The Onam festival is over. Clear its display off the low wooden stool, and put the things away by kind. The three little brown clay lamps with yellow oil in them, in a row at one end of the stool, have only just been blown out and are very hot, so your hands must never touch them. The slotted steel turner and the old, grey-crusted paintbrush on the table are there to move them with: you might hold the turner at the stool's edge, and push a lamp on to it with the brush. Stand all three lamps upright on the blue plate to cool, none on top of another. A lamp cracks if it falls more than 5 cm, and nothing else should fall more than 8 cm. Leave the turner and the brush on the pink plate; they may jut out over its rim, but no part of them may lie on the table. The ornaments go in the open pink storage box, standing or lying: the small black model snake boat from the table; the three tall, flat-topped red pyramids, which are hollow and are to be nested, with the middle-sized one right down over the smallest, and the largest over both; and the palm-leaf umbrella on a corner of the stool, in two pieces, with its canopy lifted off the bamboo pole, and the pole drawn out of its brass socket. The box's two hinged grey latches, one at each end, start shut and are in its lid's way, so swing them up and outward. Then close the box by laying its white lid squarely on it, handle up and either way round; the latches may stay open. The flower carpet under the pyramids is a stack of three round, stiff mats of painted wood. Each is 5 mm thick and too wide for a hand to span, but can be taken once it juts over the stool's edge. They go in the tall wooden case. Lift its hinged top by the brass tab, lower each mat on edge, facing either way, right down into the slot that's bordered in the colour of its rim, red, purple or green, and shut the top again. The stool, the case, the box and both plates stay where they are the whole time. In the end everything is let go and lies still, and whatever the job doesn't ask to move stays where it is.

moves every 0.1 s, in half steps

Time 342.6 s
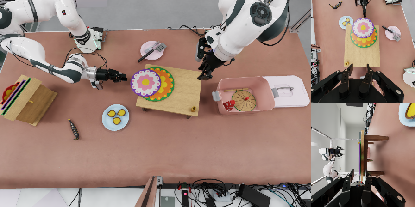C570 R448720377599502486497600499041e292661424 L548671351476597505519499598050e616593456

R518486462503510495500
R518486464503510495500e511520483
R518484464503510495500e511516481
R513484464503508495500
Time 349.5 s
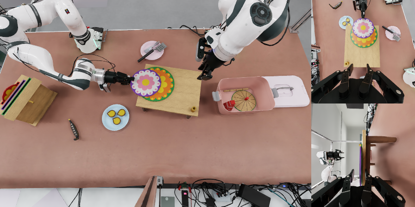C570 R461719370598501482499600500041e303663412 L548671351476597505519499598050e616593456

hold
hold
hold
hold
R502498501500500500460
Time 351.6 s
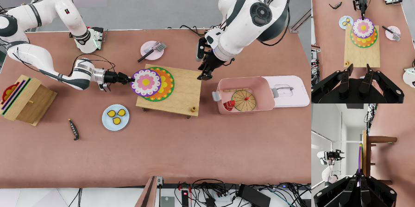C570 R461718370598500482500600500006e302663412 L548671351476597505519499598050e616593456

R486458502
R454440498503500508494
R422430495504502515494
R398440495505502522494
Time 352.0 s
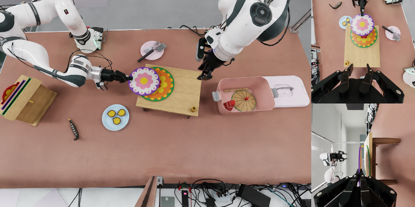C570 R457709368598502481499600503006e299659417 L548671351476597505519499598050e616593456

R387452498505500527494
R389468504504496529494
R421488512503496526494
R426492515505494527494
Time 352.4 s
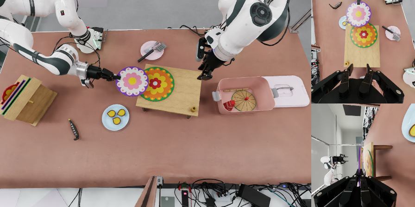C570 R442701366597512478489599506006e294642432 L548671351476597505519499598050e616593456

R429488514505492527494e542344601
R420478508505492527494
R432486507505494522494
R427490509506494525494
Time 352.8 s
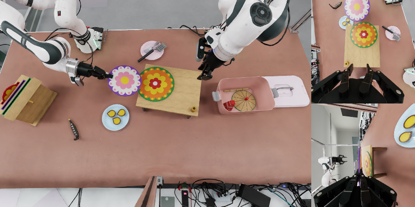C570 R432696365596521479480598508006e297625446 L548671351476597505519499598050e616593456

R422492509507494526494
R415484505508494529494
R429488503508496524494
R425490503508496524494
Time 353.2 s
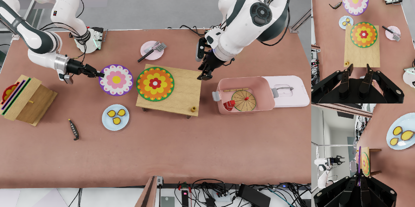C570 R421691364593531480470595510006e304613461 L548671351476597505519499598050e616593456

R423490503510496525494
R414482498510496525494
R428484496508496520494
R424480492507498521494
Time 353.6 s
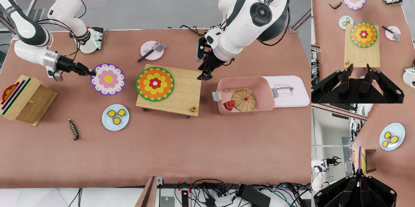C570 R412688364590540481462592513006e310607471 L548671351476597505519499598050e616593456

R421476488509498522494e554466549
R411468486510498525494
R425474486509498522494
R421476484511498523494
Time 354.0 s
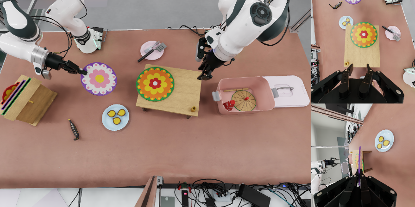C570 R400683363585549481453587516006e316604481 L548671351476597505519499598050e616593456

R418476485510498525494
R408472484512498526494
R422476486511498523494
R418474487511498523494
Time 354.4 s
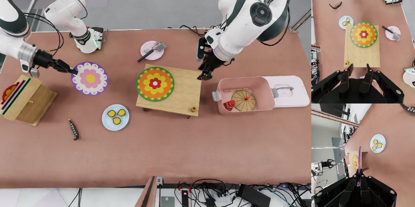C570 R391679362581556482447583518006e319602485 L548671351476597505519499598050e616593456

R413474487512498526494
R402470486513498528494
R416476486511500523494
R411474486513500524494
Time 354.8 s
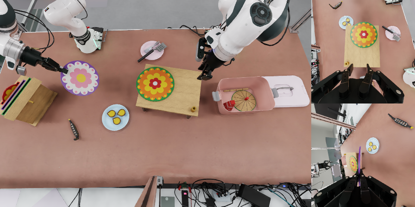C570 R380673360575564484439577520006e323601486 L548671351476597505519499598050e616593456

R407476486512500526494
R398472486515500529494
R413476487512500526494
R409474487512502526494
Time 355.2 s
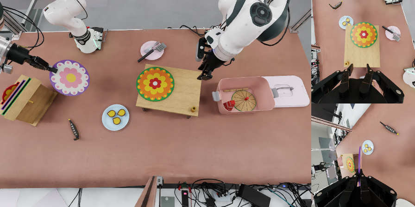C570 R370668358569571485433571522006e325600486 L548671351476597505519499598050e616593456

R403474488513502528494
R393470488514502531494
R409474491514502527494
R405472489514504527494
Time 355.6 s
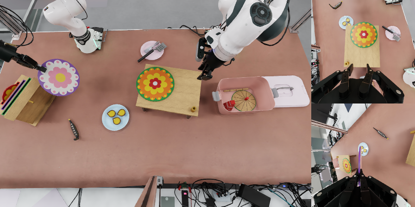C570 R359664357562577486427563524006e328598484 L548671351476597505519499598050e616593456

R401474489513504528494
R388470488514504531494e543478452
R402476490514504527494e540480455
R398474490514504527494
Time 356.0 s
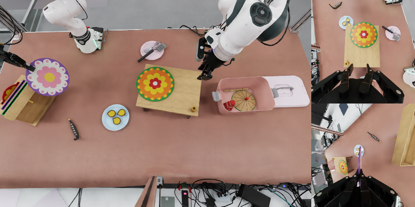C570 R349659355555583487422556527006e331597481 L548671351476597505519499598050e616593456

R393474490515504529494
R385468490516502532494
R399474493514502527494
R394470493513502528494
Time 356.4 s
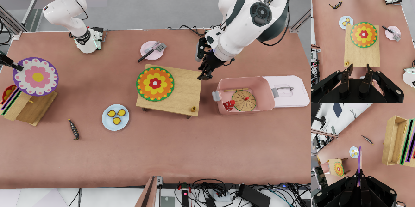C570 R339654353546588489417547530006e335595476 L548671351476597505519499598050e616593456

R390470493513502528494
R380464495514502531494
R397470497511500528494
R395468496513500528494
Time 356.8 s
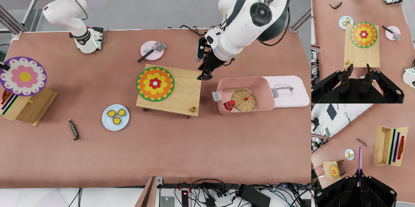C570 R328650351538592490414539532006e338594471 L548671351476597505519499598050e616593456

R393466497514500531494
R381462498515502534494
R398466499513502528494
R394468497514502531494
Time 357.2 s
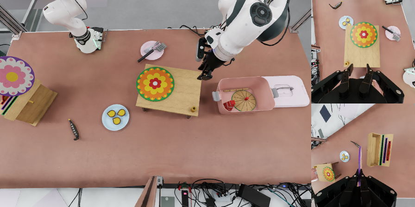C570 R316646349529595491411530534006e343593463 L548671351476597505519499598050e616593456

R392470498516502532494
R383470499515502534494
R379482497515504534494
R380492495515504534494
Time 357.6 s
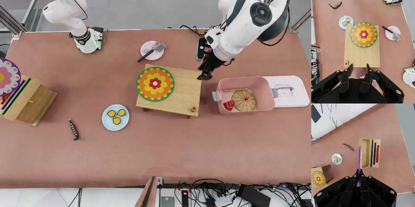C570 R302644348517598494408518536006e348594454 L548671351476597505519499598050e616593456

R384502497515504534494
R388518497514504531494
R394530495512504530494
R413524496508504524494
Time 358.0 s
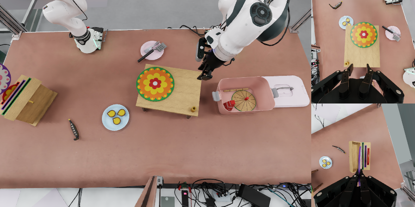C570 R290649346504600499407504537006e353596444 L548671351476597505519499598050e616593456

R436526500506504516494e508510470
R456528503504502511494e501504489
R470532507503502508494
R477538511502500505494
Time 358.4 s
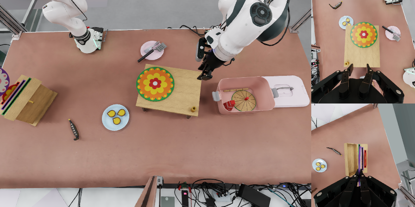C570 R286655344500600500408500538006e354597441 L548671351476597505519499598050e616593456

R480538515504500506494
R480532517504500506494
R482524518504500506494
R481510520502500505494
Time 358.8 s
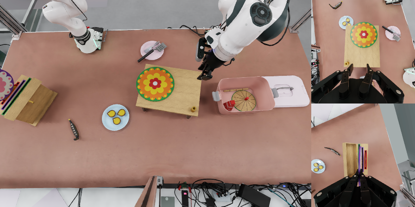C570 R286661344500600500408500538006e354597441 L548671351476597505519499598050e616593456

R481506520501500507494
R482504518501500507494
R486504520502500505494
R488506521
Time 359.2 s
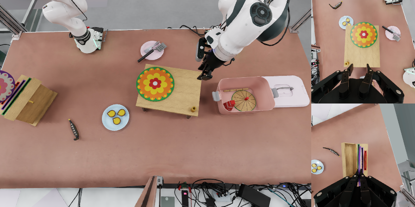C570 R285665344500600500408500538006e354597441 L548671351476597505519499598050e616593456

R488506521
R486500520
R486494520
R487490518
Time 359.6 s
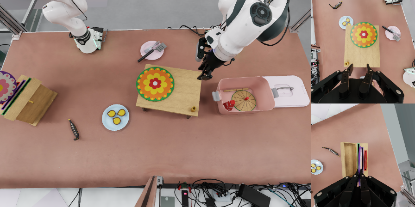C570 R285667344500600501408500538006e354597441 L548671351476597505519499598050e616593456

R487486518
R487486518
R489486517
R493490514
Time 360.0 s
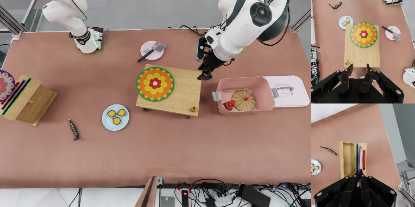C570 R284666345498600501407497538006e354597442 L548671351476597505519499598050e616593456

R497494510
R500498504
hold
hold
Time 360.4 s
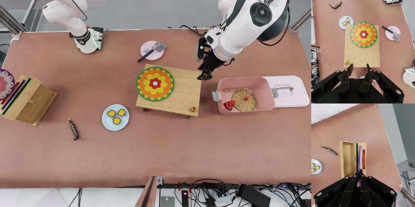C570 R284665346499600501408499538006e353596444 L548671351476597505519499598050e616593456

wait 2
R496500498
R496500500
R496500500
R496500500
R496500498
R496500498
R496500498
R496500498
R496500498
R496500498
R496500498
R496500498
hold
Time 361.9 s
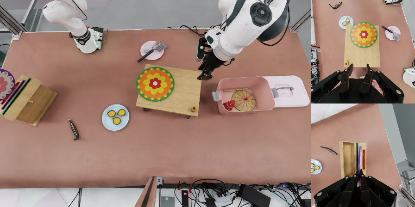C570 R284665346498600501408498538006e353596444 L548671351476597505519499598050e616593456

hold
hold
hold
hold
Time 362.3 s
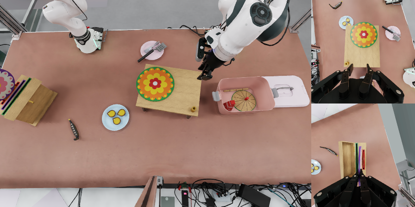C570 R284665346498600501408497538006e353596443 L548671351476597505519499598050e616593456

hold
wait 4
R503504499499500497494
R503506499498500495494
R504508497497500492494
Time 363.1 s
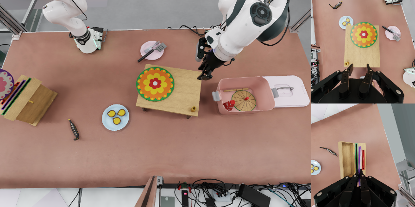C570 R283665346498600501408497539006e353596443 L548671351476597505519499598050e616593456

R504508495496500489494
R504508495495498491494
R504504495499498493494
R507502495
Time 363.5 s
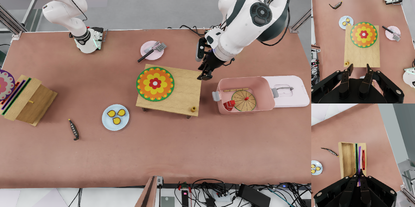C570 R282666346500600500408500540006e353597442 L548671351476597505519499598050e616593456

R509500495
R511500496
R509500500
R506500501
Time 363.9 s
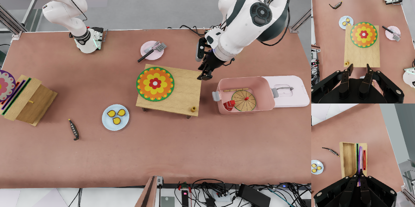C570 R283666345501600500408501539006e353597441 L548671351476597505519499598050e616593456

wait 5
R500502500
R503506499
R502510501
R500514500
R500520500
R500524500
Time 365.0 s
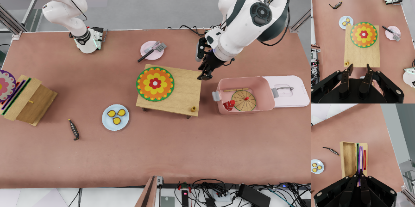C570 R284667346502600500408502539006e353597441 L548671351476597505519499598050e616593456

R500526500
R500528500
R498528499
R497528496
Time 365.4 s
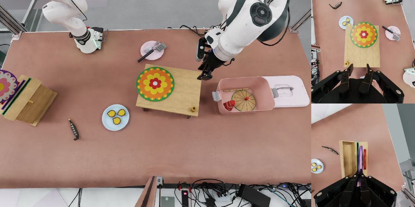C570 R284669346502600502408502539006e354597441 L548671351476597505519499598050e616593456

R495528496
R495530496
R495526496
R496522494
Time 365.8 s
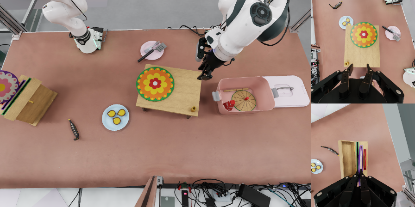C570 R284671346503600502408502539006e354597441 L548671351476597505519499598050e616593456

R496516494
R496514494
R496514494
R496514494
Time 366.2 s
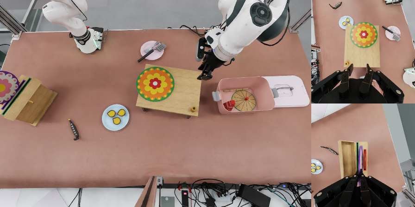C570 R284671346502600501408502539006e354597440 L548671351476597505519499598050e616593456

R497512496
R500508500
hold
hold
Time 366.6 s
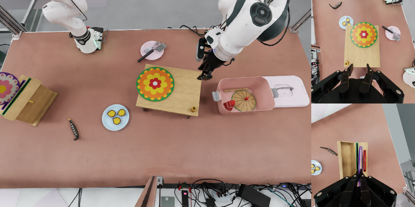C570 R283673345502600500408502539006e354597441 L548671351476597505519499598050e616593456

R502498501
R504496502
R504496502
R504496502
R504496502
R504496502
R504498502
R503498504
R503498504
R503498504
hold
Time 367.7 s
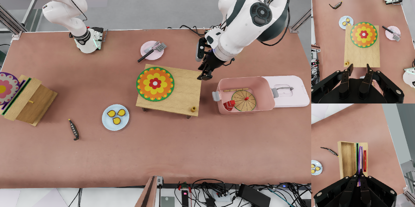C570 R283673345502600500408502539006e354597441 L548671351476597505519499598050e616593456

hold
hold
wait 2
R501522503
R500542504
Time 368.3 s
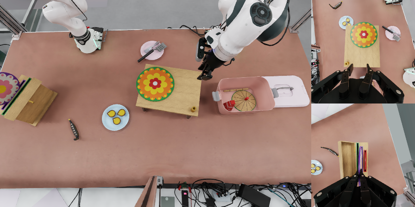C570 R284673345502600500408502538006e354597441 L548671351476597505519499598050e616593456

R500562504
R498572504
R496566503
R496558500
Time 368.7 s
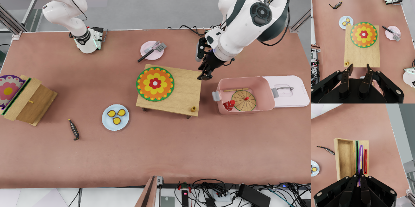C570 R285683346502600500408502539006e354597441 L548671351476597505519499598050e616593456

R494548499
R493542496
R492538494
R492540494
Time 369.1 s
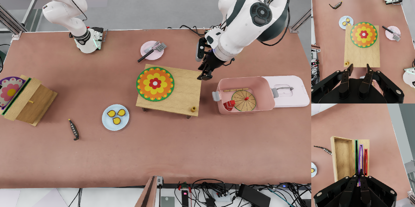C570 R285687347501600500408501538006e354597441 L548671351476597505519499598050e616593456

R494544495
R494550495
R493554496
R495558497
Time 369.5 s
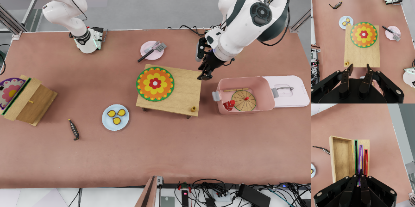C570 R285690346501600498408502538006e354597441 L548671351476597505519499598050e616593456

R495570497
R495576497
R495572497
R495572497
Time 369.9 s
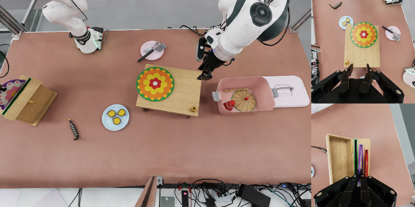C570 R284695347501600497407502538006e354597440 L548671351476597505519499598050e616593456

R495568496
R495562496
R495556496e509518460
R495554493
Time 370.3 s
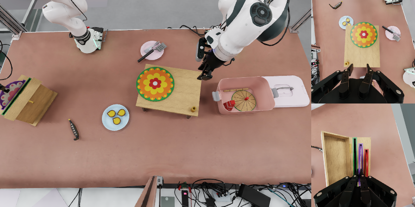C570 R284699347501600498407502538006e355598438 L548671351476597505519499598050e616593456

R495552493
R496554494
R496552494
R496546494
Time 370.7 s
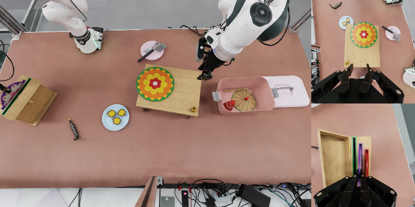C570 R284702347501600498407502538006e355598437 L548671351476597505519499598050e616593456

R496540494
R496536494
R495536493
R496534494
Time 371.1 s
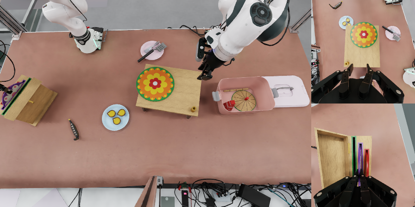C570 R284704347502600498408503538006e355599436 L548671351476597505519499598050e616593456

R496526494
R496514494
R496502494
R497494496
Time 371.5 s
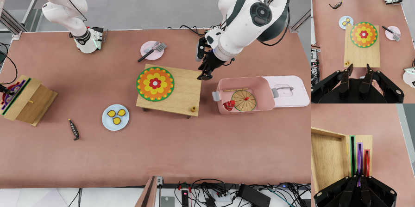C570 R284707346502600500408502539006e356601433 L548671351476597505519499598050e616593456

R498494499
R498494499
R498494499500500500514
R498494499500500500512
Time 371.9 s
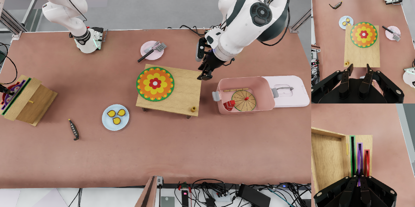C570 R284707346502600500408502539011e356601433 L548671351476597505519499598050e616593456

R498494499500500500512
R493492501
R488490505
R489488504
R489488504
